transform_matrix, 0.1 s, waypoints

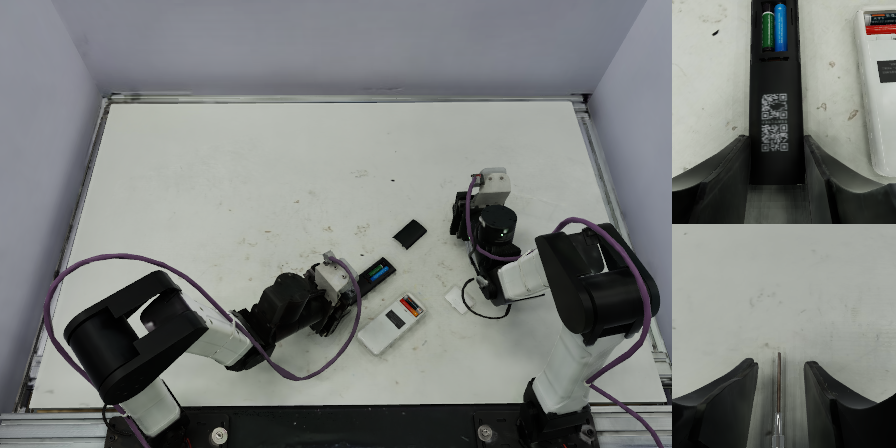R 427 -243 42, 96 3 -29, 3 -100 0, 33. L 238 17 19, 56 -70 -45, -78 -62 0, 40. Camera -153 26 947, 51 0 -86, -1 -100 0
right matrix: 0.291 0.030 0.956 0.427 0.007 -1.000 0.029 -0.243 0.957 -0.002 -0.291 0.042; gripper: 0.033
left matrix: 0.279 -0.782 0.557 0.238 -0.356 -0.623 -0.696 0.017 0.892 -0.005 -0.452 0.019; gripper: 0.040

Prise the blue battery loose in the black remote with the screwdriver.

right matrix: 0.301 0.057 0.952 0.427 0.015 -0.998 0.055 -0.240 0.953 -0.003 -0.302 0.031; gripper: 0.034
left matrix: 0.338 -0.776 0.532 0.226 -0.421 -0.630 -0.652 0.033 0.842 -0.003 -0.540 -0.004; gripper: 0.020
